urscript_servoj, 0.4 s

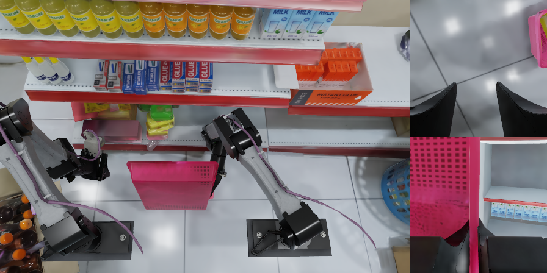R joints 28 190 119 -78 -37 20, 146 -67 211, -89 22 -41, -24 -97 0, 5. L joints 30 153 45 28 24 42, 237 351 174, 33 -29 -90, -27 -94 20, 48. Camera 9 -3 1184, 35 -5 -94, -2 -100 4
servoj([0.4828, 3.3229, 2.0737, -1.3576, -0.6482, 0.3506]) # right
rq_move(241) # right
servoj([0.5266, 2.6764, 0.7795, 0.4828, 0.4264, 0.7294]) # left
rq_move(113) # left

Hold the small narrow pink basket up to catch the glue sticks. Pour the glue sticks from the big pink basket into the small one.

servoj([0.4828, 3.3269, 2.0708, -1.3606, -0.6226, 0.3478]) # right
rq_move(255) # right
rq_move(112) # left
